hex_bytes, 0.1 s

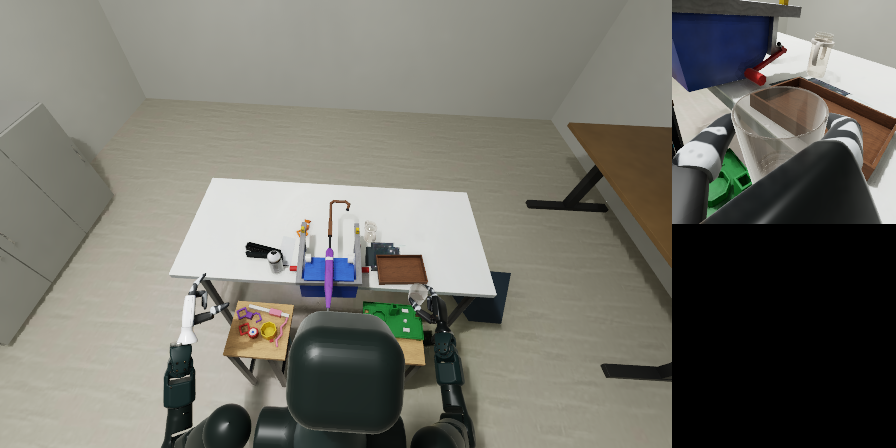R 336 1058 517, -66 15 73, 72 -12 68, 65, tips 11 55 190, 27 134 188, 7 87 132, -14 98 127, -34 112 121. L -345 860 425, 76 -30 57, -64 -32 70, 99, tips 5 68 195, -8 167 190, 15 94 146, 37 102 140, 57 114 132. Camera 1134, 2 78 62, 100 -2 0

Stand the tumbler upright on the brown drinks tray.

82B88E86E7F57F681A80580080080080080080080080080080080080080080080080080080080080080001C800800800800800800800800800800800800800800800
